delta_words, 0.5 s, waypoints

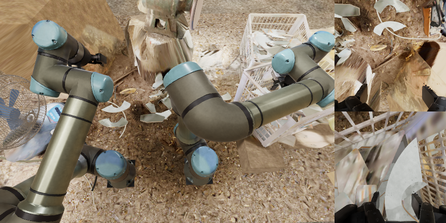R 513 743 497, 0 100 0, -10 0 99, 55. L -317 608 556, -3 88 48, -100 -1 -5, 88. Camera 1025, 0 88 47, 100 0 0

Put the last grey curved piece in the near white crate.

R left 26 up 105 away 17 tipaway 1 tipright 2 open 1
